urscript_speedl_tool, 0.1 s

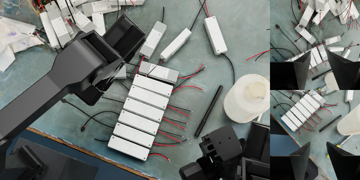R 167 820 54, -18 92 35, 91 2 42, 35. L -45 838 258, 14 94 30, 62 -32 72, 36. Camera 997, 0 97 23, 100 0 0

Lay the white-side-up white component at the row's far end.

halt
